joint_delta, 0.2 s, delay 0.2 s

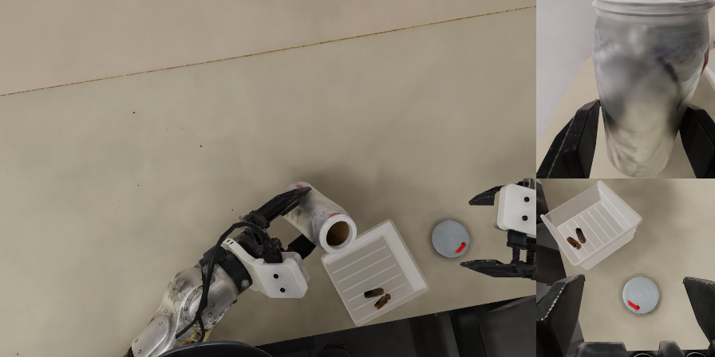R joints -48 -100 85 32 79 -39 83, 206 -305 109, 21 68 -71, 95 -31 -1, 71. L joints -23 9 -41 -21 33 19 -27, 257 -120 111, 52 -84 -16, -67 -28 -69, 50. Camera 56 -38 981, 28 -4 -96, -14 -99 0

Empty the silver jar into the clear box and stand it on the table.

R500500500500500500500501 L554485604521346489465458
